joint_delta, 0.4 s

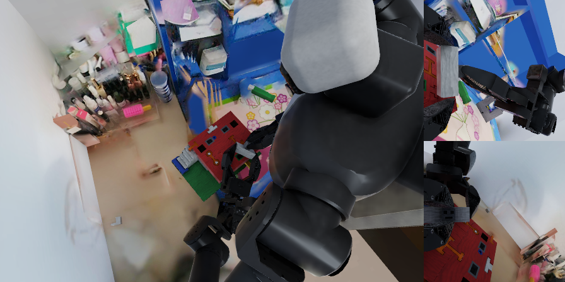R joints -35 -58 130 -119 -47 -51 -26, 154 -14 158, 56 78 -28, 52 -60 -61, 20. L joints -15 56 -84 -95 -18 -43 25, 159 -2 141, 25 -97 1, -84 -23 -50, 80. Camera 111 304 1000, 17 -30 -94, -86 -51 0

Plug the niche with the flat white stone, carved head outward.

R501501500502501501498480 L503513500507491481511510
